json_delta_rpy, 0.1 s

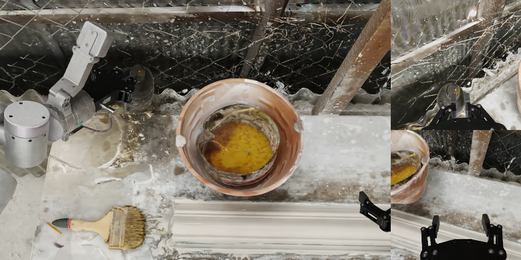R 462 -326 199, 79 20 -58, 26 -97 1, 71. L 699 126 196, 72 -44 -53, -53 -85 -1, 12. Camera 298 -3 856, 40 0 -92, 0 -100 0

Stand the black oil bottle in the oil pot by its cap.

{"left": {"position": {"x": 1.2, "y": 1.7, "z": -1.2}, "rotation": {"roll": -0.1, "pitch": 0.0, "yaw": 0.2}, "grip": 0.17}}
